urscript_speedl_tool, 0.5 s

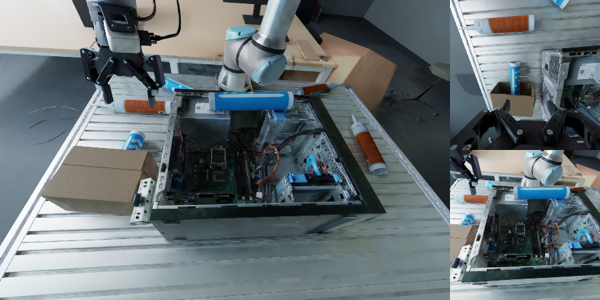R -183 278 320, 0 93 -36, 100 0 -1, 88. Camera 486, 8 80 60, 100 -10 0

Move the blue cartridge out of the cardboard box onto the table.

speedl(in_tool([0.047, -0.085, 0.194, 0.02, 0.00, 0.05]), a=5)
rq_move(0)
